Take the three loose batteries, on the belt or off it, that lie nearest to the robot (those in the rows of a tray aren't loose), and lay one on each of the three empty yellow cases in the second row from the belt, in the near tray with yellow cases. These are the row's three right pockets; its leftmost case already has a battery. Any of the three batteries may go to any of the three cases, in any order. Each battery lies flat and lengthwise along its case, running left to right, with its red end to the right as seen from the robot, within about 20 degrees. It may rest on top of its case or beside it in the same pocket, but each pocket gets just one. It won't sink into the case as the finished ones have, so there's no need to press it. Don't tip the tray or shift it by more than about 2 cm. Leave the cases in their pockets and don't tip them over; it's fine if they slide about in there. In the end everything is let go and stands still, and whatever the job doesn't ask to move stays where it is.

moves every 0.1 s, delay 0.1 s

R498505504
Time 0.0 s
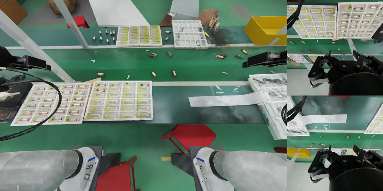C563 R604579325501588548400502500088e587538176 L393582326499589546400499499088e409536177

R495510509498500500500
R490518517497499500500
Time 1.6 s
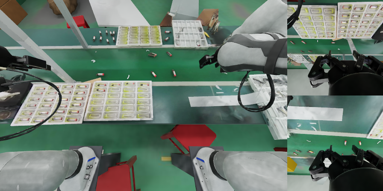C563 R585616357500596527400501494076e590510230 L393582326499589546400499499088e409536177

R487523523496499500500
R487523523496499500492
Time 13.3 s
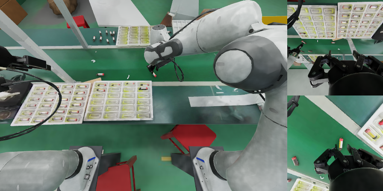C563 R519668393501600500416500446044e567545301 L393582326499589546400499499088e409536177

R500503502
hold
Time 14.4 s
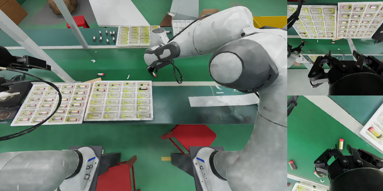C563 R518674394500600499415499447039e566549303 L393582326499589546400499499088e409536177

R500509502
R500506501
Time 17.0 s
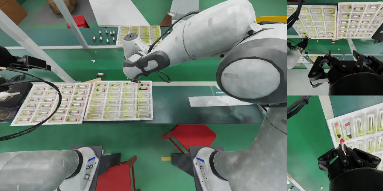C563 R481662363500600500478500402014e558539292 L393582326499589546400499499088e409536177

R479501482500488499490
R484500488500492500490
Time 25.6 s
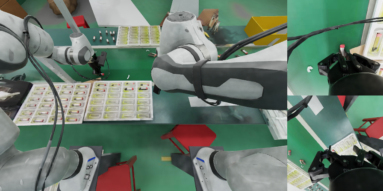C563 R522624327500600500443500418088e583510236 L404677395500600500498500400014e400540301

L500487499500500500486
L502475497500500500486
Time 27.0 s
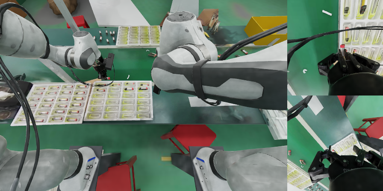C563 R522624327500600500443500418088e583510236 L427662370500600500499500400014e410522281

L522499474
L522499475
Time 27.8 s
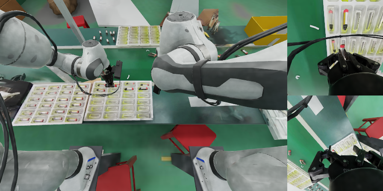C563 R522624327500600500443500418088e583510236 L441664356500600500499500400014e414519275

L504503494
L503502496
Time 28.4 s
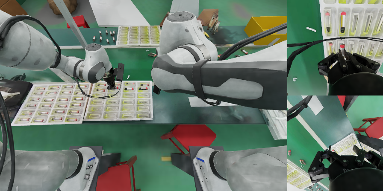C563 R522624327500600500443500418088e583510236 L442667354500600500500500400014e415519276

L501503500
hold
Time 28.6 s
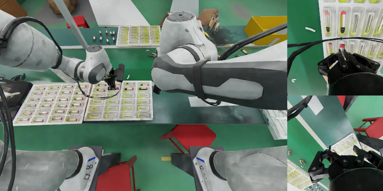C563 R522624327500600500443500418088e583510236 L443667354500600500500500400014e415520277

hold
hold
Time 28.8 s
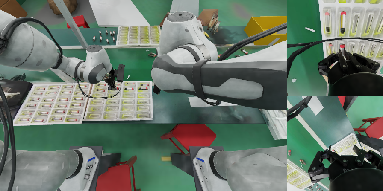C563 R522624327500600500443500418088e583510236 L443667354500600500500500400014e415520277

L500502500
L501504500
L502505500
L501505501
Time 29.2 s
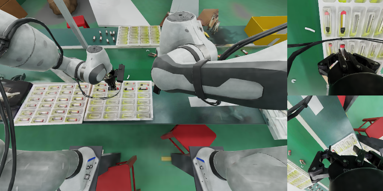C563 R522624327500600500443500418088e583510236 L443669354500600500500500400014e415520278

L500504501
L500503500
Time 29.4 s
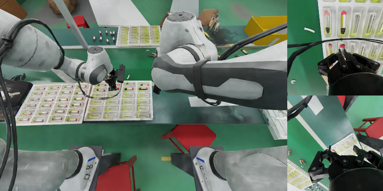C563 R522624327500600500443500418088e583510236 L443669354500600500500500400014e415521279

L500501500500500500519
L500499500500500500519
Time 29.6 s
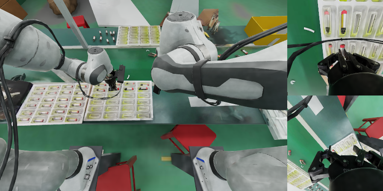C563 R522624327500600500443500418088e583510236 L443670354500600500500500400014e415521279

L500499500500500500518
L500499500500500500510
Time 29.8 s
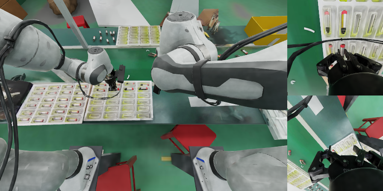C563 R522624327500600500443500418088e583510236 L443670354500600500500500400032e415521279

L500494499
L500488499
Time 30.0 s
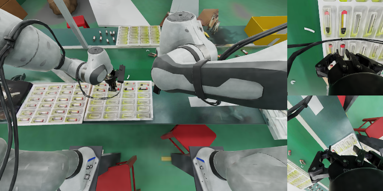C563 R522624327500600500443500418088e583510236 L443669354500600500500500400033e415521278

L499474498500500500507
L498464496500500499507
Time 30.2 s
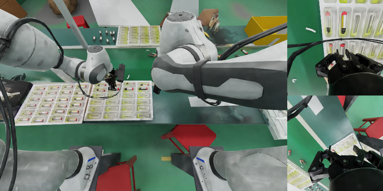C563 R522624327500600500443500418088e583510236 L443663354500600501500501400038e415518273

L492455491499500499522
L488454486499501500517
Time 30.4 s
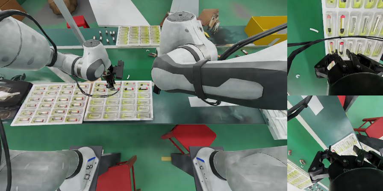C563 R522624327500600500443500418088e583510236 L442656353500600500500500400043e415515267

L485455482500501500530
L484457481500500500520
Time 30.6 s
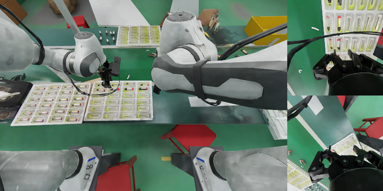C563 R522624327500600500443500418088e583510236 L438644349499600501500501400065e415511254

L485464482499500499524
L487470486499500499514
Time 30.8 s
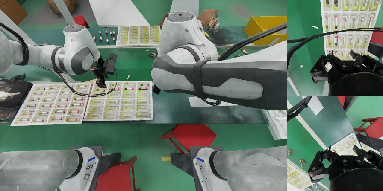C563 R522624327500600500443500418088e583510236 L435636346500600500500500400077e415510246

L492482491500500499515
L495489494500500500507
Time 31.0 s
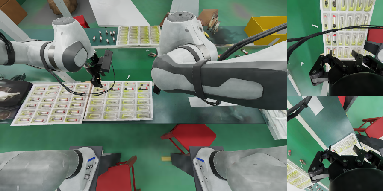C563 R522624327500600500443500418088e583510236 L433633345500600500500500400084e415510242

L498496497
L500499499
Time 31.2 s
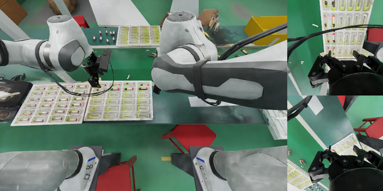C563 R522624327500600500443500418088e583510236 L433632344500600500500500400088e415510241

hold
hold
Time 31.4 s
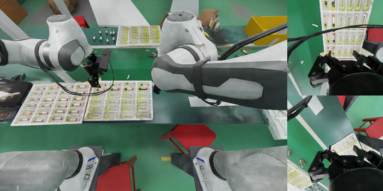C563 R522624327500600500443500418088e583510236 L433632344500600500500500400088e415510241

hold
hold
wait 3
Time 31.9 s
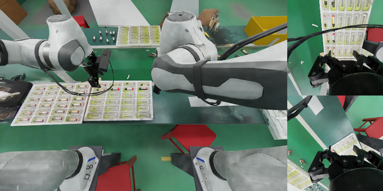C563 R522624327500600500443500418088e583510236 L433632344500600500500500400088e415510241

hold
hold
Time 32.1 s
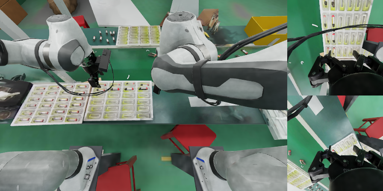C563 R522624327500600500443500418088e583510236 L433632344500600500500500400088e415510241

hold
hold
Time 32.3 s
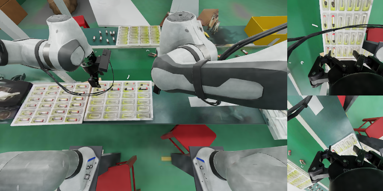C563 R522624327500600500443500418088e583510236 L433632344500600500500500400088e415510241

hold
hold
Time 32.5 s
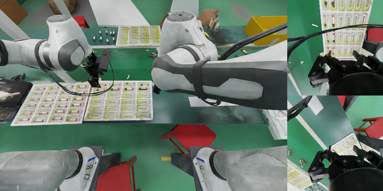C563 R522624327500600500443500418088e583510236 L433632344500600500500500400088e415510241

done
